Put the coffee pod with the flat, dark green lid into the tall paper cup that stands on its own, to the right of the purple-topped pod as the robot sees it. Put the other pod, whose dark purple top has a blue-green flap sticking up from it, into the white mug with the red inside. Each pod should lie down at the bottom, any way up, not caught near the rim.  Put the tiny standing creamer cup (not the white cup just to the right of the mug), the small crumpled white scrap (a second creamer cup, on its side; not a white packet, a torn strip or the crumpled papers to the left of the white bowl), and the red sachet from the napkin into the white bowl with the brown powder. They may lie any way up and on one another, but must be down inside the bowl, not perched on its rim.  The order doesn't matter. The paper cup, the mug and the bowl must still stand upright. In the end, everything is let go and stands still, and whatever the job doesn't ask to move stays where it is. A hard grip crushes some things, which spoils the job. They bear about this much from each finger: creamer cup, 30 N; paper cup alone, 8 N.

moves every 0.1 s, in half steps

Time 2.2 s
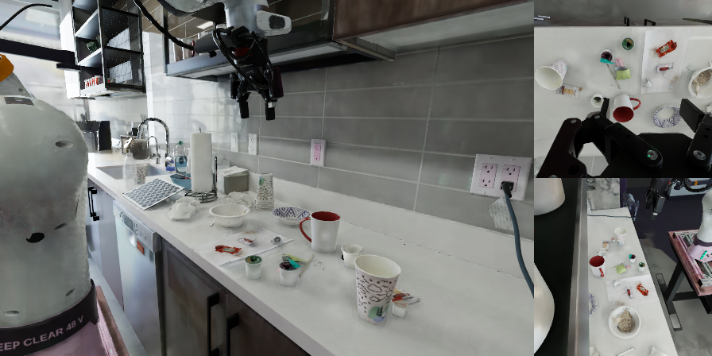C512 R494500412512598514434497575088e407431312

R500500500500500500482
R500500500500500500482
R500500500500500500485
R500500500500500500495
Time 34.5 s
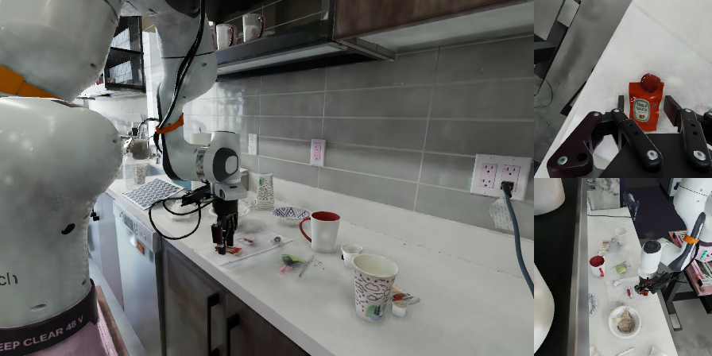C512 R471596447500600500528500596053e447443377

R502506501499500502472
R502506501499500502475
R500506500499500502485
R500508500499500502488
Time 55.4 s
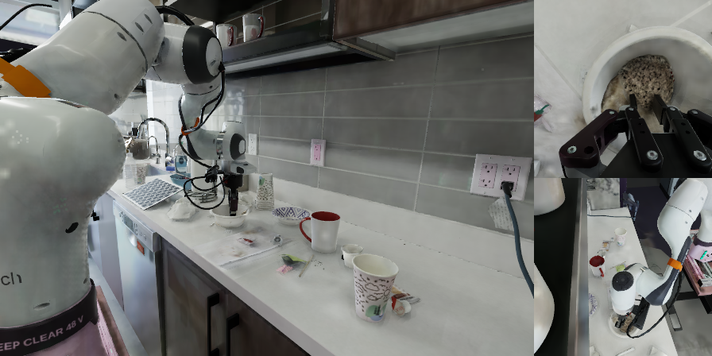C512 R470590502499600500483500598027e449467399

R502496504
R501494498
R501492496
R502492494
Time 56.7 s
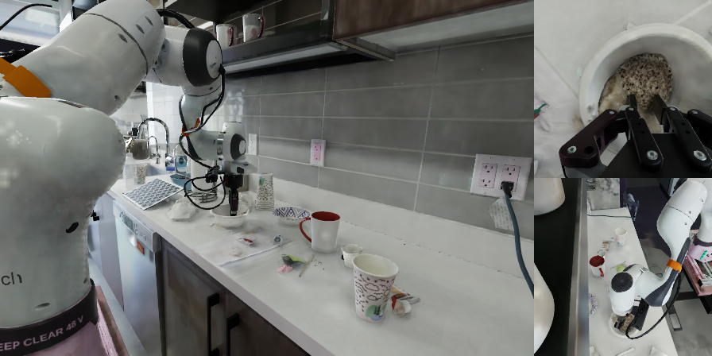C512 R470590502500600500483500599027e449468399

R501494496
R499476497500500500524
R499458497500500500524
R505422489500500500522
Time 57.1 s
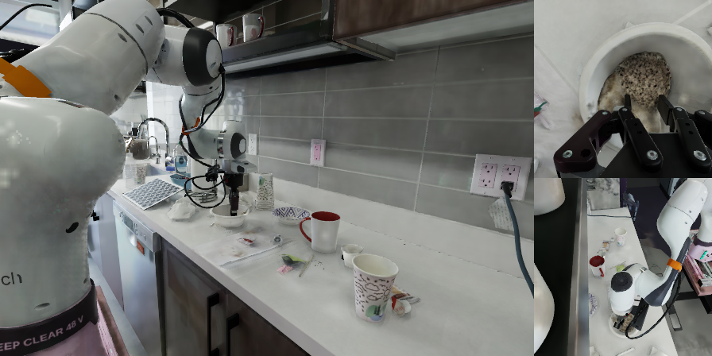C512 R471588503500600500483500599044e449467398

R509392482499500502511
R534370453498498503500
R556360427498496506500
R584382392497492512500
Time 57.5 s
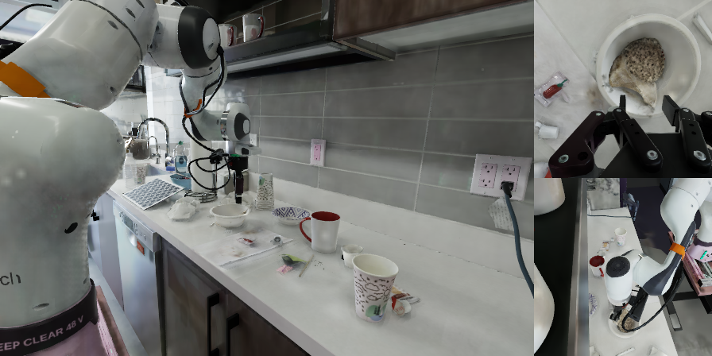C512 R477571500501600499483502599051e450459393

R600410365496490517500
R605446349498488521500
R601472344499486523500
R596490345499486523500
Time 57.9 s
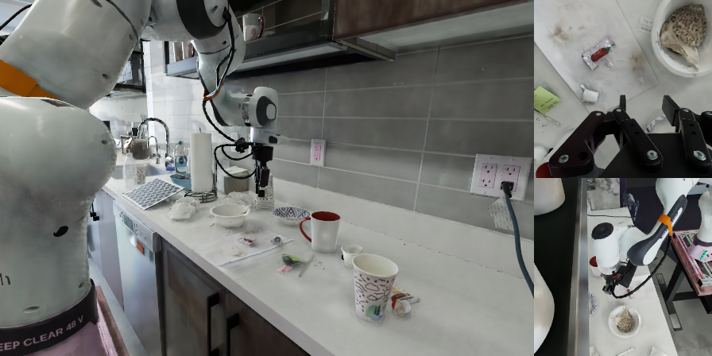C512 R495562484496600496480503598051e455451383

R593496350499486523500
R591496356500486522500
R591494359501486520500
R592492362501486520500
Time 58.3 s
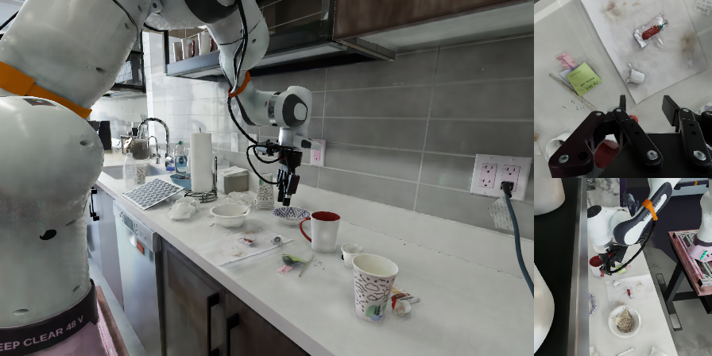C512 R517563460488599491474505596051e462448375

R593490365503488521500
R595490368503488521500
R597492372503488521500
R601492377503488521500
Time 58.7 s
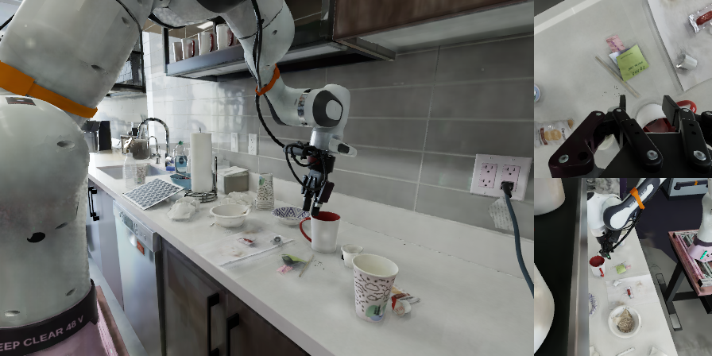C512 R534562438481597487469507595051e469447369

R604492384506488521500
R609496390506486521500
R614502393506486521500
R618508396506486521500
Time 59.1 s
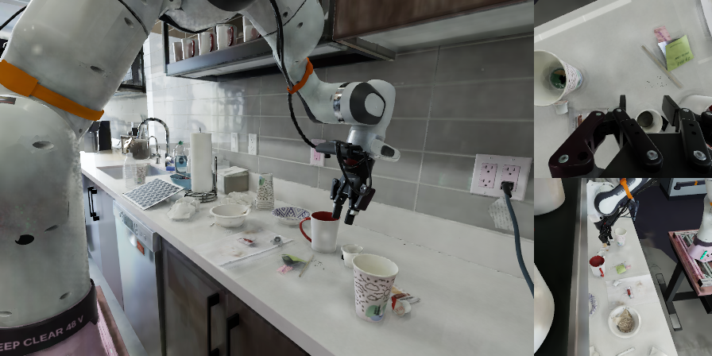C512 R549560419476596485465506593051e475449364

R622512396504488519500
R623522395504488519500
R625530391503486517500
R610552396504486515500
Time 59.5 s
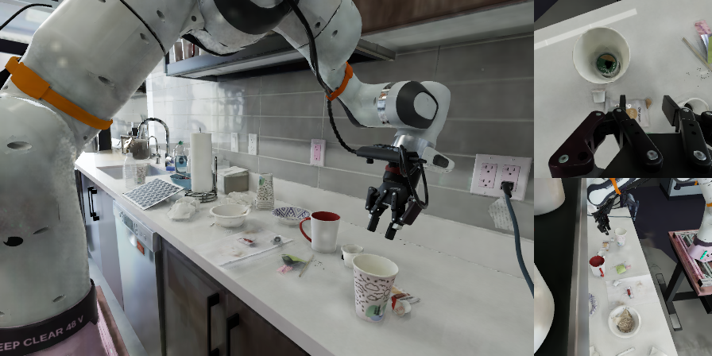C512 R568562398468593482460504592051e487459361

R596568398504486512500
R564586418503488509500
R538596436503490509500
R513588463504492505500
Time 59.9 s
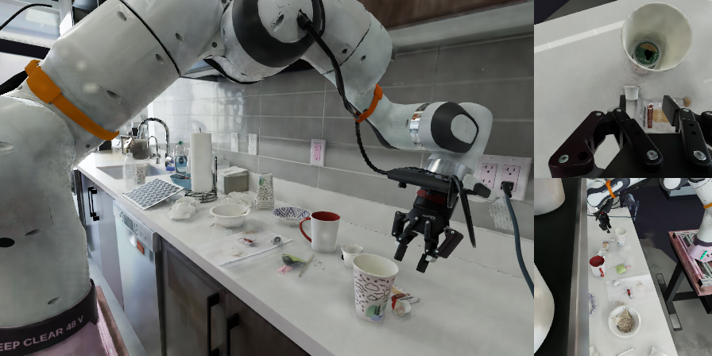C512 R576573384463591481458502591051e495469359

R502578479505492503500
R498560492506492499500
R496546495506494499500
R494534494507494497500
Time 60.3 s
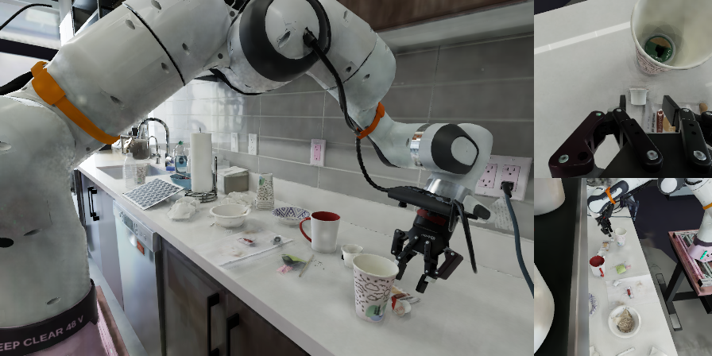C512 R575581382462590480457502590051e497473359

R493526496507494497500
R495518497507494497500
R497512498506496499500
R498508499506496499500
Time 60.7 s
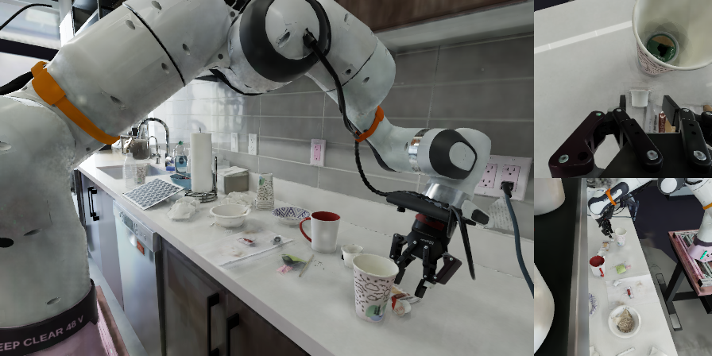C512 R575584382462590480457502590051e497473359

R498506499506496499500
R498506499506496499500
R498506499506496499500
R498506499506496499500
R498506499506496499500
R498506499506496499500
R497502498506496499500
R497498498
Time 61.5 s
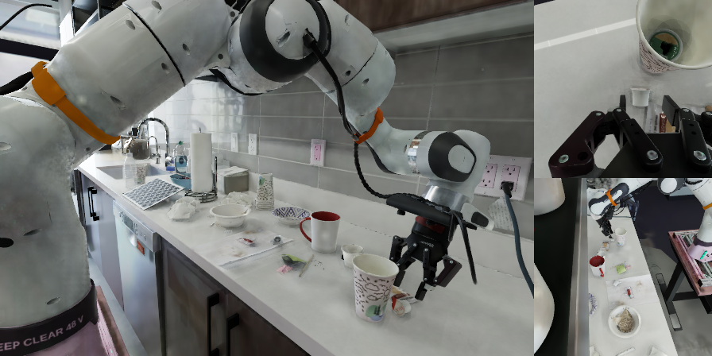C512 R575585382463591480455501589051e497473359

R496496499
R496492499
R496492499
R497492501
R497494501
R497494501
R496494499
R496494499
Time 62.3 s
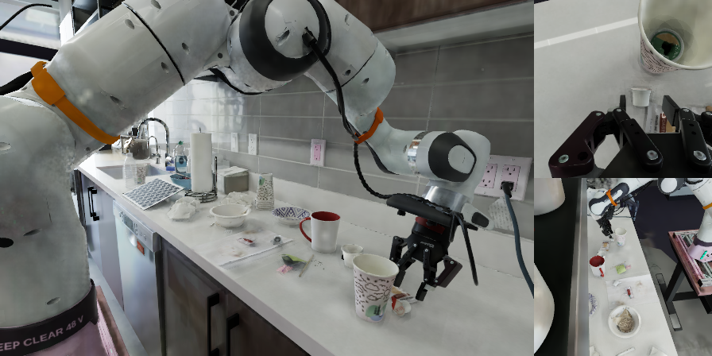C512 R575585381463591480455501589051e497473359

R494494501
R496494502
R496494502
R496496502
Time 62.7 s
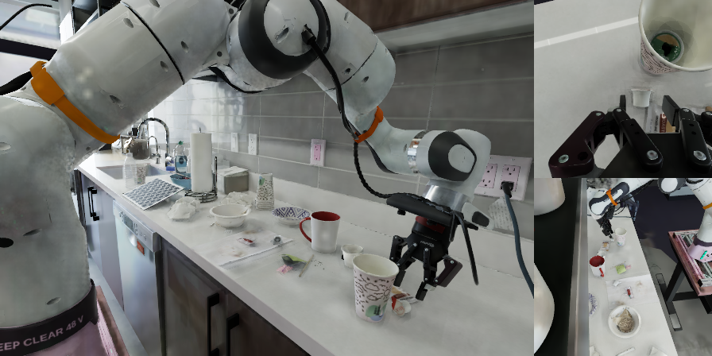C512 R575585381464591480454501589051e496472359

R498498503
R498498503
R498498503
R496508502502504501500
R496518499502508501500
R492534497502510501500
R491542499503512499500
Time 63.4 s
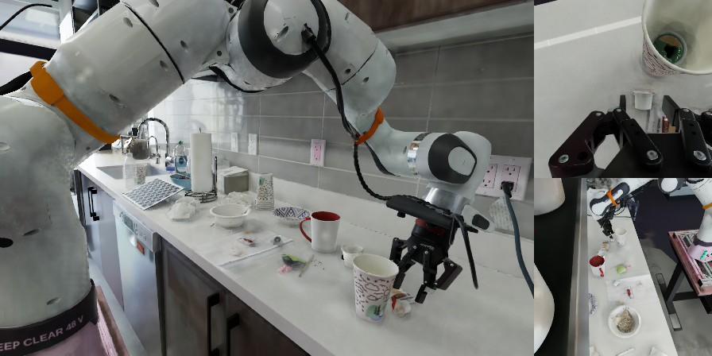C512 R575586380463591481455501589051e497472358

R492540502503510499500
R491538506502510501500
R492534509502510501500
R492532512503510499500
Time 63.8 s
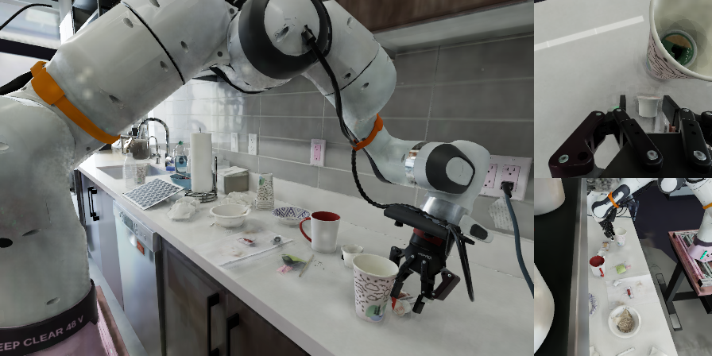C512 R573590379463591481456501590051e497473358

R495526511504508501500
R494524513504508501500
R494522513504508501500
R497520512504508501500
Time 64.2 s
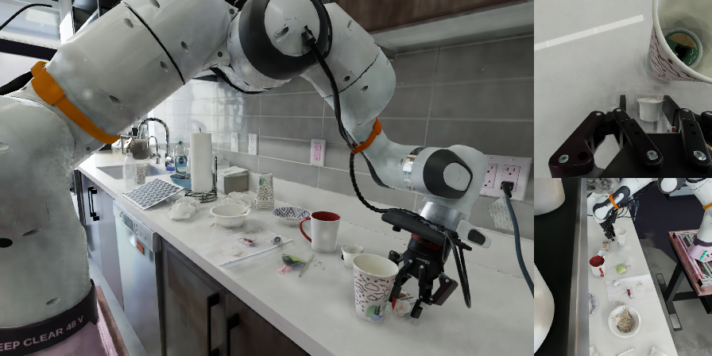C512 R572593378463591481456502590051e497473358

R497518512503508502500
R494514513503508502500
R494512513504508501500
R493512514504508501500
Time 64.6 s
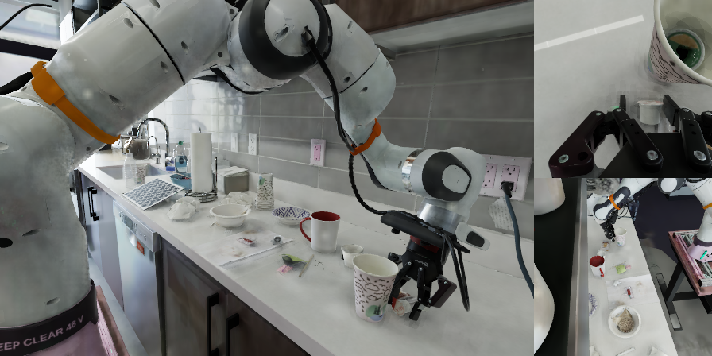C512 R572594378463591481456502590051e497473358

R491510513504508501500
R491506513504508501476
R493504514504508501476
R496502514503508502479
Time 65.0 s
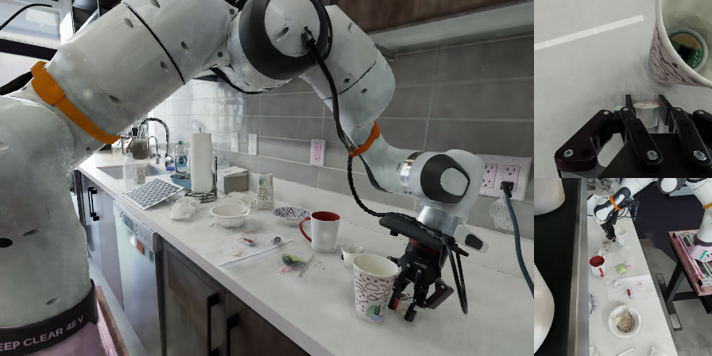C512 R571595378463591481456501590032e497473358

R496500514503508502489
R496500514503508502500
R496500514503508502500
R496500514503508502500
R496500514503508502500
R497500512503508502500
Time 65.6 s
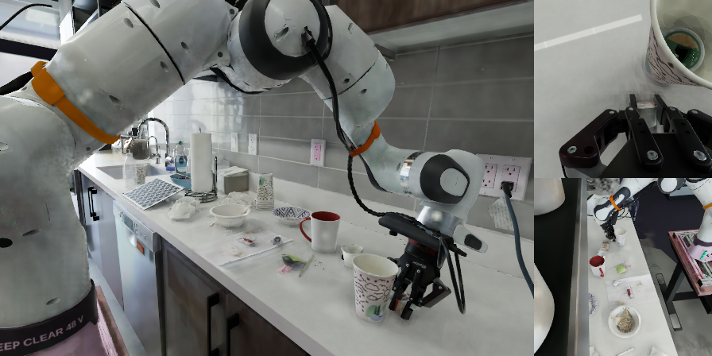C512 R571595379463591482458501591027e497473358

R499498509
R499498504
hold
hold
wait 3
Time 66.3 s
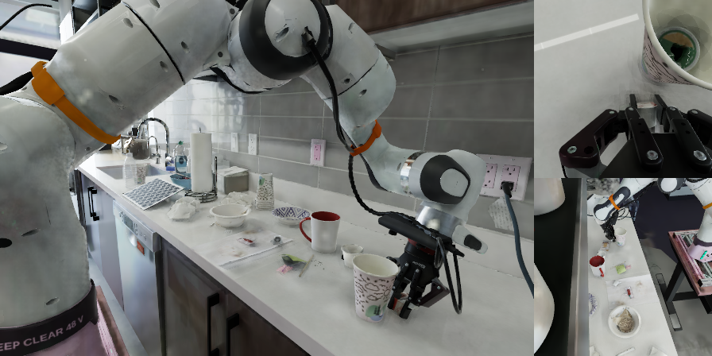C512 R571595379462591483460500592027e497473358

hold
hold
hold
hold
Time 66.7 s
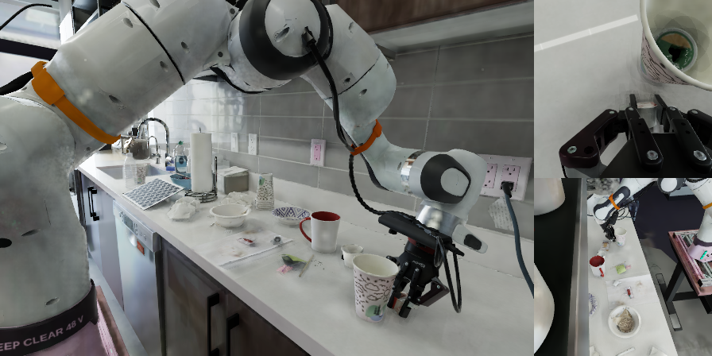C512 R570594380462591484460500592027e497473358

hold
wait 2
R502504501
R502504501498500499507
R502504501498500499507
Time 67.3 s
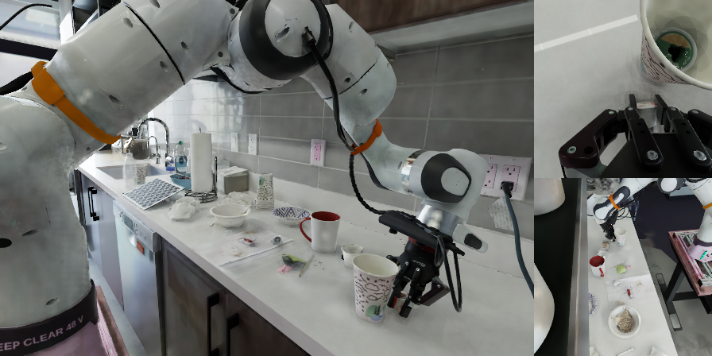C512 R571594380462591484460500592031e497473358

R500504500498498499505
hold
R501504498500498500492
R501504498498498499492
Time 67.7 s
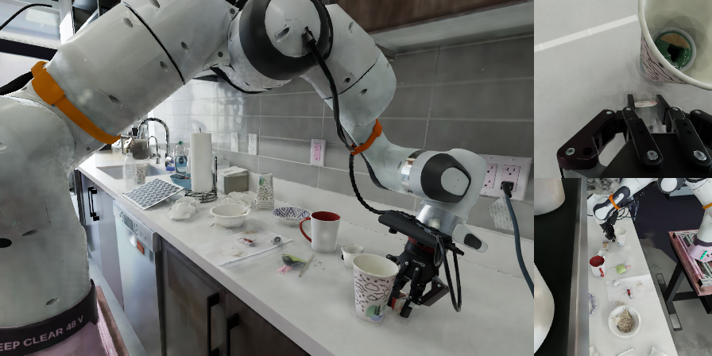C512 R570594380462591484460500592029e497473358

R501504498498498499494
R501504498
R501504498
R501504498
R501504498
R501504498
R501504498
R501504498
hold
R501504498
R501504498
R502504497
R502504497
R502504497
R502502497
R502502497
R502502497
R502502497
R502502497501500498506
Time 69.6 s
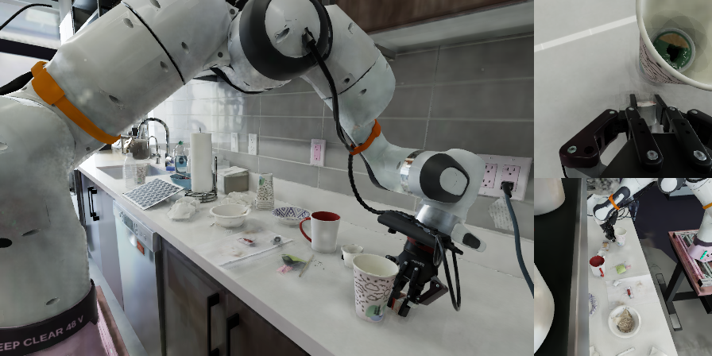C512 R570594380462591483460500591027e497473358

R502502497501500498506
R502502497501500498505
R501498496
R502494497500500500493
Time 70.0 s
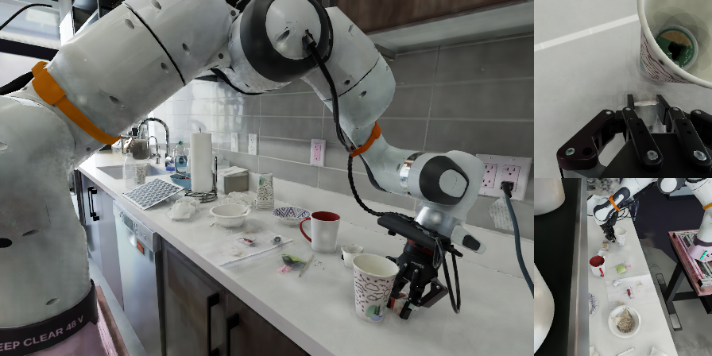C512 R570595380462591483460500591032e497473358

R502494497500500500493
R501494496500500500494
R501494496
R501494496
R501494496
R501494496
R501494496
R501494496
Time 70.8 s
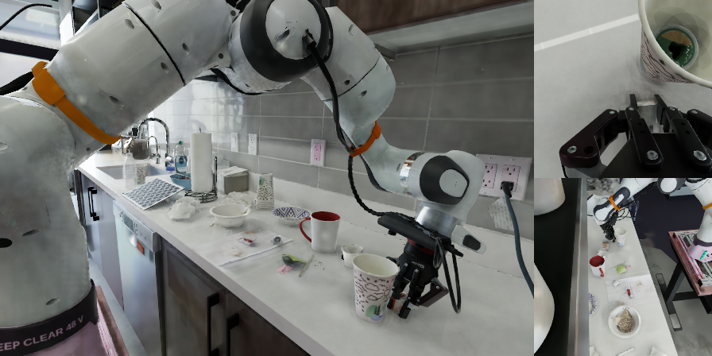C512 R571595380462591483460500591026e497473358

R499494497
R500494500
R499494502
R505478503
R508462506
R521428516
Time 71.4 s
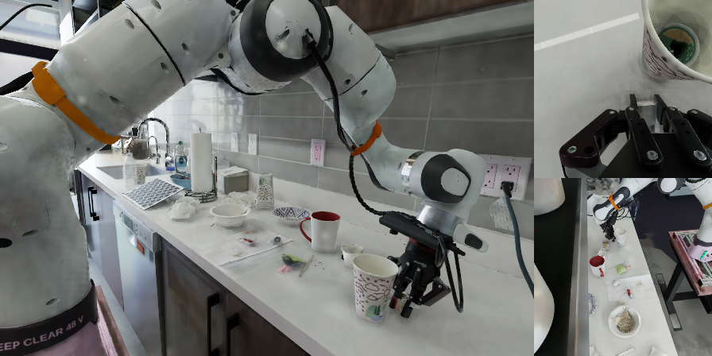C512 R572594380463591483460500592026e497473358

R525396524
R518362548501500498500
R508342570502500497500
R471354601503500495500
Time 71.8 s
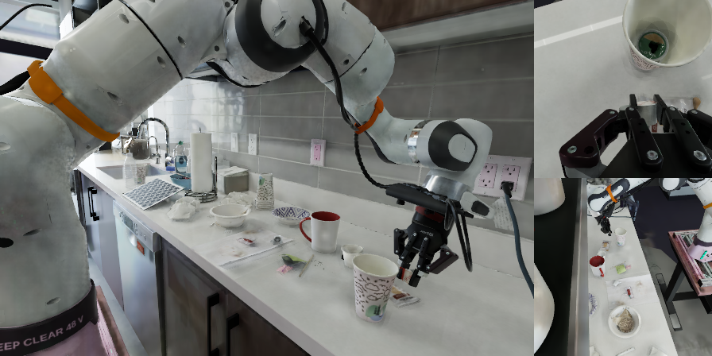C512 R576580384464592484459500591026e496470358

R440370623504502493500
R402408637504502493500
R374440639504504493500
R354466633507504493500
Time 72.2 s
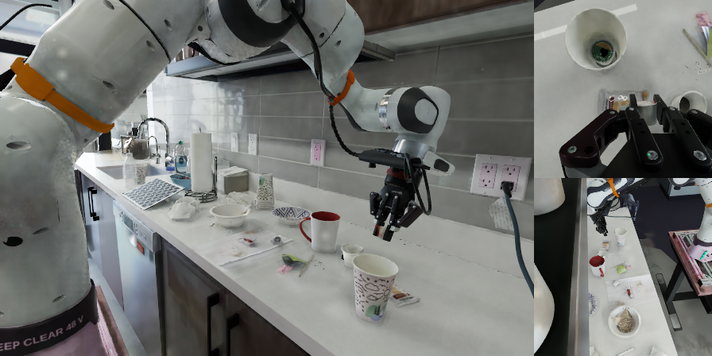C512 R567563407470594484458502591026e486460363

R348482627508506491500
R344486622508506491500
R344486619510506492500
R345484618511506491500
